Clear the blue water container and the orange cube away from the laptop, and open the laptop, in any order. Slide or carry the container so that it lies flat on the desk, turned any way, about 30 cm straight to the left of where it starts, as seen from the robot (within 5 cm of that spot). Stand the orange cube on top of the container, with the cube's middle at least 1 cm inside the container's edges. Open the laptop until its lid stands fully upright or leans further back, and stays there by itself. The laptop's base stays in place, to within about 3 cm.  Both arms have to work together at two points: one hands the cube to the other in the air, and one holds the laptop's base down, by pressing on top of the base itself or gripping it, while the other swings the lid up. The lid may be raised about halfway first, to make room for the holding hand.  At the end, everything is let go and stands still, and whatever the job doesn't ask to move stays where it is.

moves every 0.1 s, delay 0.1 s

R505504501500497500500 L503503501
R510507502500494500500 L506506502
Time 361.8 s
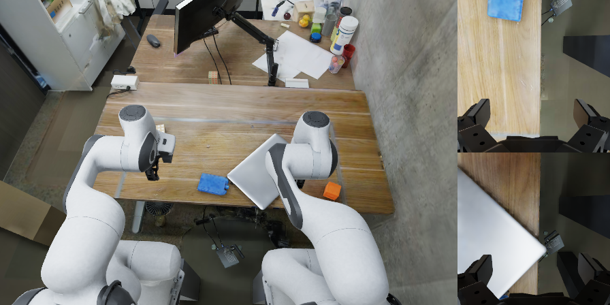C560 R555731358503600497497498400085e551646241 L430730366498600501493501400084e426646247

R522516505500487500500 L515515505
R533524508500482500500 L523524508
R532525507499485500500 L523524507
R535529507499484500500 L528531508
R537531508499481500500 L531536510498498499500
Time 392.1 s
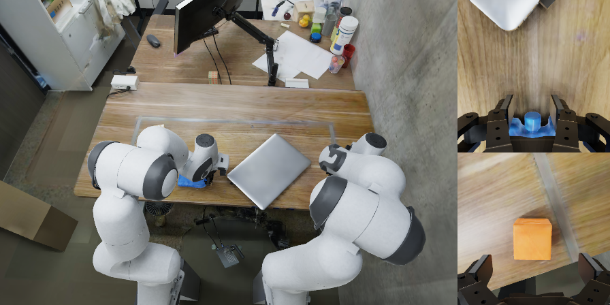C560 R615773370500600500592500461085e564639292 L474799387500600500492500400037e438649324

L499498498
L499499498
L499500497
L499500497
L499501497
L499500497
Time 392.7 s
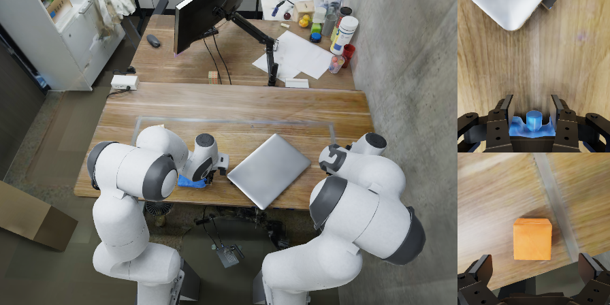C560 R615773370500600500592500461085e564639292 L474799387500600500492500400037e438648323

L499500498
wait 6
L499500500
L497500500
L493499499500498500500
L488499499500496500500
L483498501500492500500
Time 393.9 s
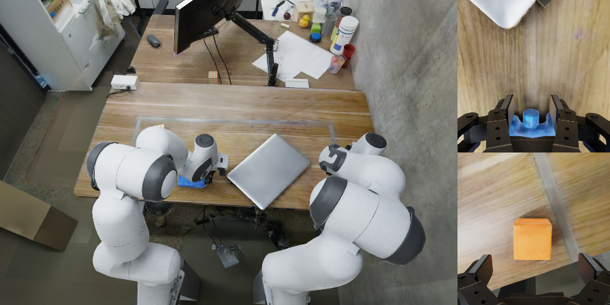C560 R615773370500600500592500461085e564639292 L472799386500600499492499400037e438648323

L479498503500489500500
L476498504500488500500
L474498504500488500500
L473499501500491500500
L472499499500493500500
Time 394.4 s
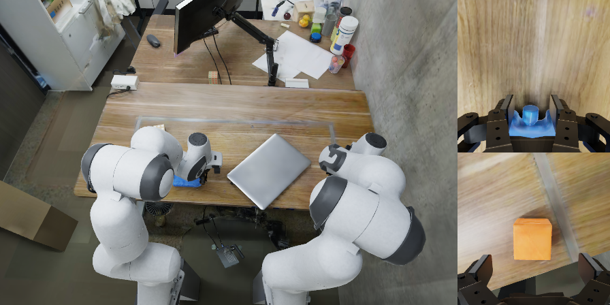C560 R615773370500600500592500461085e564639292 L464798388499600499502499400037e436647322

L471500497500496500500
L470500497
L468500497
L467500498
L466500498
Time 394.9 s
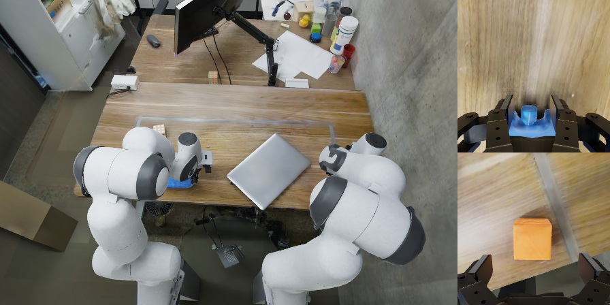C560 R615773370500600500592500461085e564639292 L454798387498600498506498400037e433646320

L466500499
L466500498
L465500498
L464500498
L464501499
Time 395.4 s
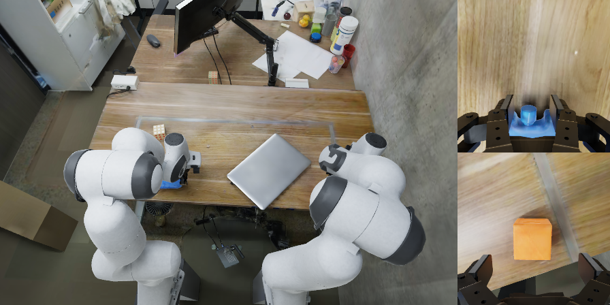C560 R615773370500600500592500461085e564639292 L441798386498600498506498400037e429645319

L464501499
L464501499
L465501499
L466501499
L471500499
